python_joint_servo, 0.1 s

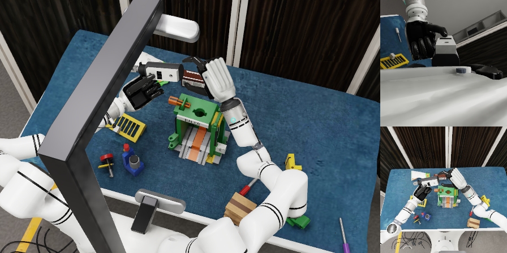R joints 53 -98 35 -60 -107 67 39, 480 22 372, -5 97 -25, 49 24 84, 61, tips -14 64 143, -27 139 142, -27 81 80, -45 84 77, -63 89 72. L joints -19 -92 -53 -110 40 26 -49, 470 112 352, 39 -52 76, 87 -6 -49, 55, tips 12 66 143, 25 137 142, 30 85 81, 49 88 78, 67 93 74. Camera -295 -242 1502, 47 16 -87, 31 -95 0
right.servo_j([0.922, -1.715, 0.609, -1.044, -1.873, 1.174, 0.680])
right.gripper.move(0.061)
right.move_thumb(-0.014, 0.064, 0.143)
right.move_index(-0.027, 0.139, 0.142)
right.move_middle(-0.027, 0.081, 0.080)
right.move_ring(-0.045, 0.084, 0.077)
right.move_little(-0.063, 0.089, 0.072)
left.servo_j([-0.330, -1.610, -0.921, -1.924, 0.694, 0.447, -0.848])
left.gripper.move(0.055)
left.move_thumb(0.012, 0.066, 0.143)
left.move_index(0.025, 0.137, 0.142)
left.move_middle(0.030, 0.085, 0.081)
left.move_ring(0.049, 0.088, 0.078)
left.move_little(0.067, 0.093, 0.074)

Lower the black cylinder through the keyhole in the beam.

right.servo_j([0.934, -1.735, 0.617, -1.050, -1.860, 1.161, 0.650])
right.gripper.move(0.068)
right.move_thumb(-0.014, 0.065, 0.143)
left.gripper.move(0.034)
